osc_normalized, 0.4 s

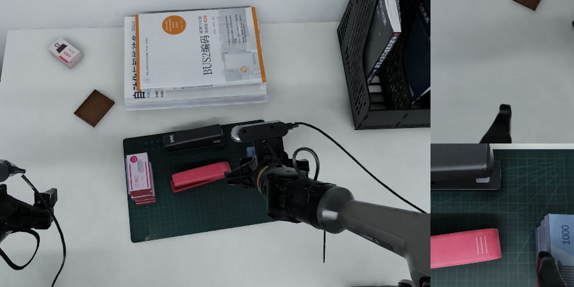R 273 -105 74, 50 6 -86, 12 -99 0, 33. L 198 277 176, 61 -7 -79, -11 -99 0, 75. Camera -3 -10 854, 38 -2 -93, -3 -100 0

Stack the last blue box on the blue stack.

[0.001, 0.001, -0.004, -0.005, -0.004, 0.006, -0.47, 0.000, 0.000, 0.000, 0.000, 0.000, 0.000, -0.46]
